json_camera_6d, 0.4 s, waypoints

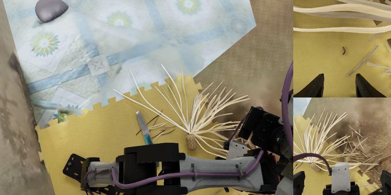R 275 69 508, 20 -10 98, 91 38 -14, 90. L 227 234 691, -4 33 94, 95 32 -7, 39. Camera 805, 0 -33 -94
{"right": {"position": [0.275, 0.069, 0.508], "rotation": [0.360, -0.918, -0.169, 0.912, 0.384, -0.142], "gripper": 0.090}, "left": {"position": [0.227, 0.234, 0.691], "rotation": [0.321, -0.889, 0.327, 0.946, 0.315, -0.073], "gripper": 0.039}}

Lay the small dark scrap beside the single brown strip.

{"right": {"position": [0.275, 0.069, 0.508], "rotation": [0.360, -0.917, -0.169, 0.912, 0.384, -0.142], "gripper": 0.090}, "left": {"position": [0.228, 0.230, 0.680], "rotation": [0.318, -0.892, 0.322, 0.948, 0.304, -0.094], "gripper": 0.040}}
